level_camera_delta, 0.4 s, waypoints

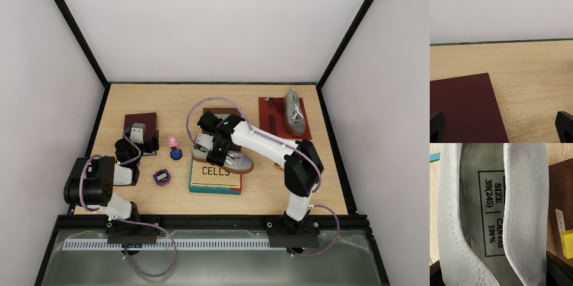R 9 828 425, -16 98 10, 28 -5 96, 67. L -285 842 545, 18 24 96, 98 -4 -17, 92. Camera 961, 1 86 50, 100 -1 0

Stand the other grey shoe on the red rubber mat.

R543457551506523505459 L500500500500500500500
